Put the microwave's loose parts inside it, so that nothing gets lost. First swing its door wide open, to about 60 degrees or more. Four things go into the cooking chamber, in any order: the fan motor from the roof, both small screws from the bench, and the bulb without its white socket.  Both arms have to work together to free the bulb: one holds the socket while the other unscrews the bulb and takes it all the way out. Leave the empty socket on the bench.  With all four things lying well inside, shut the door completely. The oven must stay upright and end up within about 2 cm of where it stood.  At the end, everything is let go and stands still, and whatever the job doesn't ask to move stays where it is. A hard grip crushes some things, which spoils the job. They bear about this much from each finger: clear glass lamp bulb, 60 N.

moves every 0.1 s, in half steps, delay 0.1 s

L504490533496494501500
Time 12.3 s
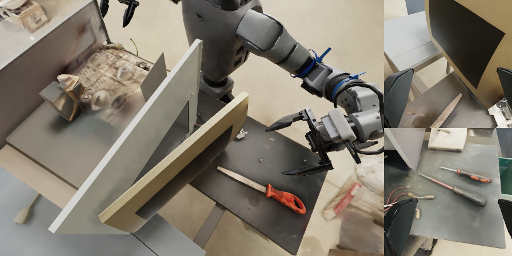C562 R434612400462557427412500547082e485607444 L538592285405528485481487597082e579600337

L508482566491488505500
L496468602487482506500
L481460618484482506500e505530600
L459466610488482505500e496526579
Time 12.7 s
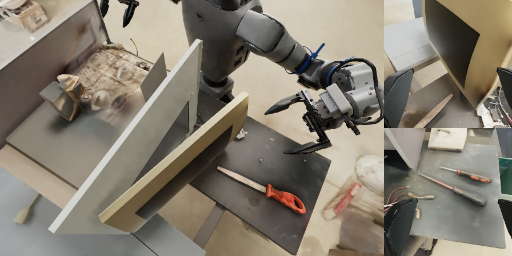C562 R434612400462557427412500547082e485607444 L539589297406524476474490596082e579605346

L444470596491482505500
L435480556495486504500
L436490530501488502500
L437496480503492500490
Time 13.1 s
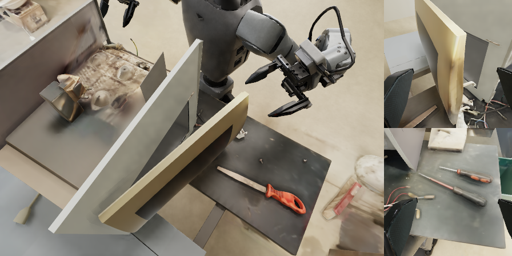C562 R434612400462557427412500547082e485607444 L530584311409519464463496593082e578608353

L436496444504494502490e513466447
L483500410504494502486e502480443
L532502395507492505491
L570504374504484502486
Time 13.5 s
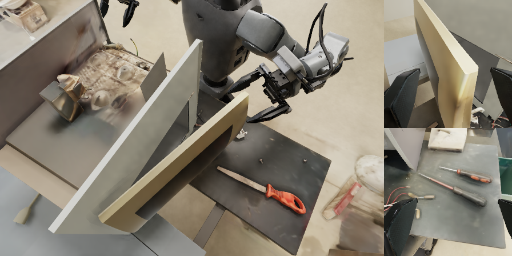C562 R434612400462557427412500547082e485607444 L522583303409519464462496593067e580604345

L576508369503482497490
L568508366502484499489
L558508366502486499493
L545508364500486497500
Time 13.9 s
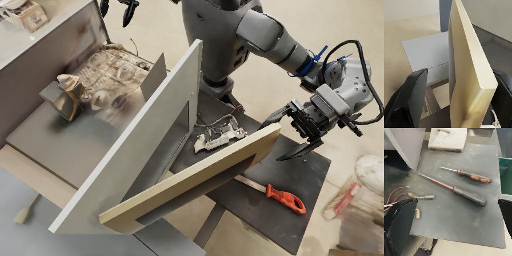C562 R434612400462557427412500547082e485607444 L533582282411518458456494590052e579601338

L538508362500486497500
L527510376502488499500
L520512387502490499500
L515514415502492496500
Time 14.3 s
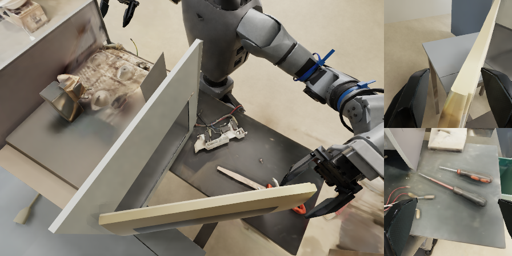C562 R434612400462557427412500547082e485607444 L538582259414518452450493586050e574593326

L511512439501492494500
L509514470502496496500
L503508487
hold
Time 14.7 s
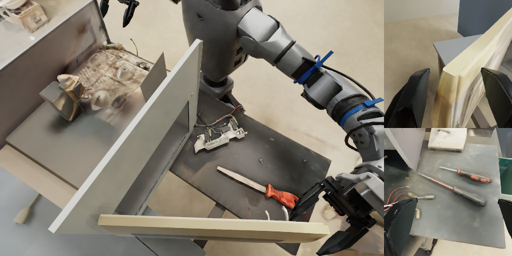C562 R434612400462557427412500547082e485607444 L540585249416519448446492584050e569588319

L497496500
L496492498
L497494500
hold
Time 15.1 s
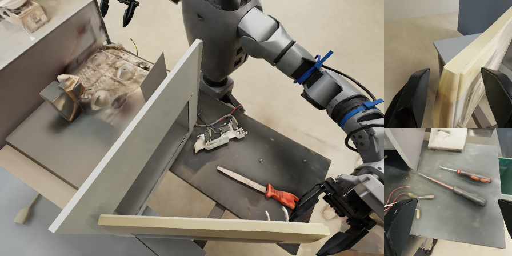C562 R434612400462557427412500547082e485607444 L540585249416519449447493584050e569587319

hold
hold
L523500518502500499500
L548502536
L574520561505496493500
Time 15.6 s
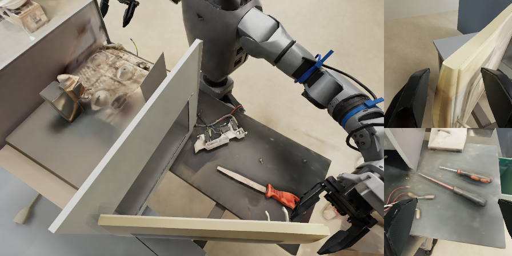C562 R434612400462557427412500547082e485607444 L542585251417521449447493584050e571588321

L584532576506494492500
L583552584507494486500
L573560582507496484500
L568578582510496481491
